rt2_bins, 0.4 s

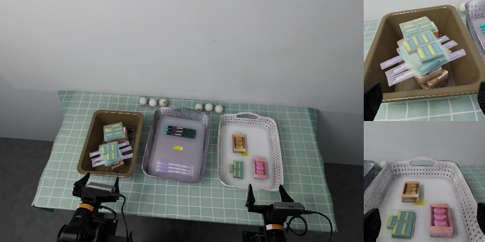R 178 -294 164, 97 3 -25, 4 -100 5, 100. L 169 290 148, 90 1 -44, -5 -99 -12, 100. Camera -30 0 980, 49 2 -87, 8 -100 2

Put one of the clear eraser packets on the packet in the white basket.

0 128 128 128 128 128 128 0 135 133 134 158 180 100 0
